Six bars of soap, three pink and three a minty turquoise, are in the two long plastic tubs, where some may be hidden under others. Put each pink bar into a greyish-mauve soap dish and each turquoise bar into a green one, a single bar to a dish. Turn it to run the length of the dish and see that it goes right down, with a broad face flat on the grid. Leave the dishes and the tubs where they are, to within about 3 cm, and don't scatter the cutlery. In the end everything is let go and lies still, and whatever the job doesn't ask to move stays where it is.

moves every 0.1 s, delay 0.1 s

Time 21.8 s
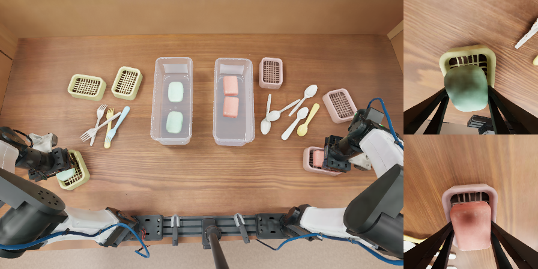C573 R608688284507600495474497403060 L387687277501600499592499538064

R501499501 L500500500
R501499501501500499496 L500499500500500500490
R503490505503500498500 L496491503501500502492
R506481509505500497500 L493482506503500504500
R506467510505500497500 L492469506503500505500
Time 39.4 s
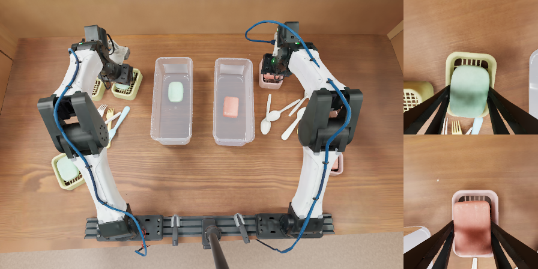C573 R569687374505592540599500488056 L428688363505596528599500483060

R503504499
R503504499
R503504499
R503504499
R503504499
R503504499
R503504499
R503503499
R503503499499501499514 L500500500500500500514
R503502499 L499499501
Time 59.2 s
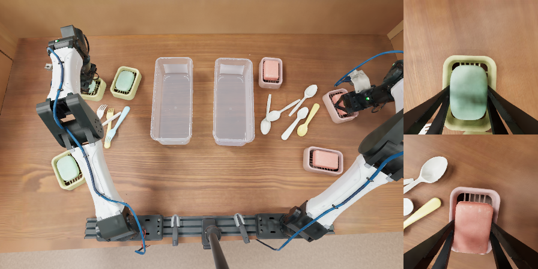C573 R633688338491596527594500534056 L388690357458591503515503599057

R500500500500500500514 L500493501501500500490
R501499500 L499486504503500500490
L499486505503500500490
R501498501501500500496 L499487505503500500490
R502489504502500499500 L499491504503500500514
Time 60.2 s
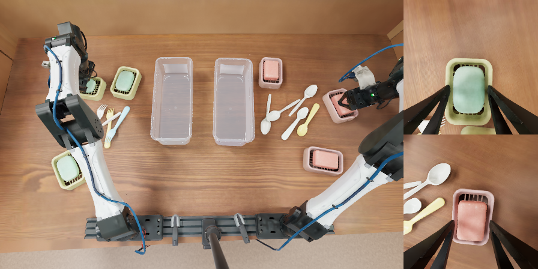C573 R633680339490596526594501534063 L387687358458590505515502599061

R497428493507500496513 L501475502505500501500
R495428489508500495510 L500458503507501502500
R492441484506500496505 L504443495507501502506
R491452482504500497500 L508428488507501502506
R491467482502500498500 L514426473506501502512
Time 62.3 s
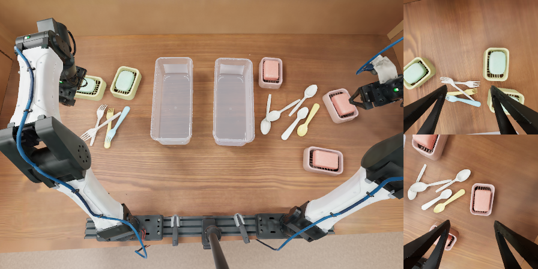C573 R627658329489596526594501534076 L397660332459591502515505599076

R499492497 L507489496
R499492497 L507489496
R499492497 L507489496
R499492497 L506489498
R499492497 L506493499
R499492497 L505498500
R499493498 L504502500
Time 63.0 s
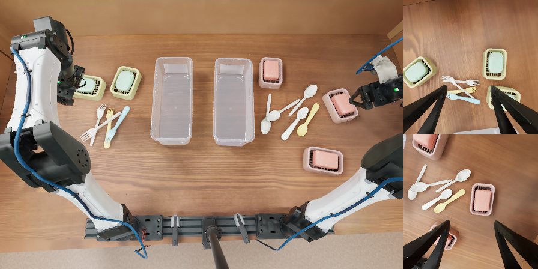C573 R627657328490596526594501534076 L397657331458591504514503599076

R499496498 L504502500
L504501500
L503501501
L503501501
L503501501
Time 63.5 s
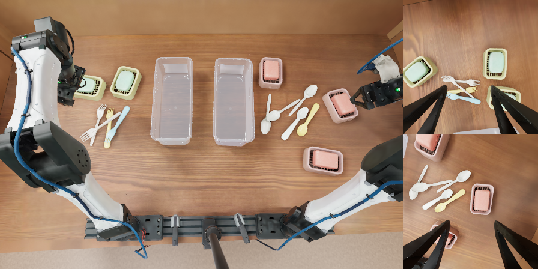C573 R626656328490596527594500534076 L397657331458591503514503599076

L503501501
L503501501
L503501501
L503501501
L503501501
L503501501
L503501501
L503501501
L503501501
L502501500
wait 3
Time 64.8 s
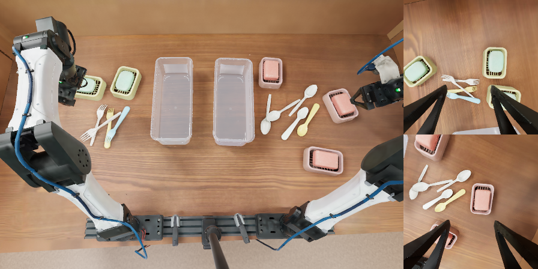C573 R626656328490596527594500534076 L398657331459591504515503599076

hold
hold
hold
hold
hold
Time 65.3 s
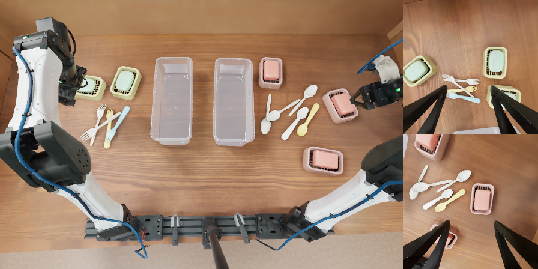C573 R626656328490596527594500534076 L398657331459591503515503599076

done
